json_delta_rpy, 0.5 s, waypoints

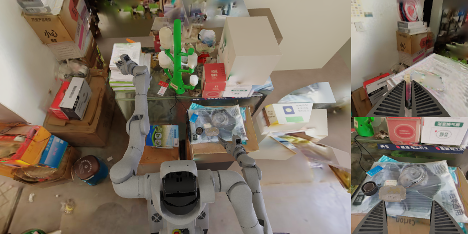R 364 -360 10, 76 7 -64, 9 -100 -1, 97. L 866 359 256, 68 60 -42, 67 -75 1, 11. Camera -139 20 1303, 47 -3 -88, -6 -100 -1

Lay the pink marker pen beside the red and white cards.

{"right": {"position": {"x": 36.1, "y": 29.9, "z": -6.7}, "rotation": {"roll": -0.2, "pitch": 0.5, "yaw": 10.2}, "grip": 0.68}, "left": {"position": {"x": -48.9, "y": -26.7, "z": 21.0}, "rotation": {"roll": -0.1, "pitch": 0.3, "yaw": -3.5}, "grip": 0.05}}
